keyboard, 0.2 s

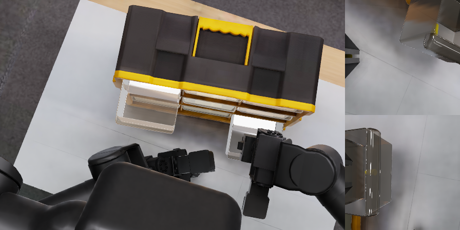R 188 1119 119, 5 97 25, -98 0 17, 21. L 57 1218 72, 55 83 7, 12 0 -99, 5. Camera 1248, 0 99 16, 100 0 0

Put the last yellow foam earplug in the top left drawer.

R> a1 r5 s11 i2 L> a7 r10 s1 x1
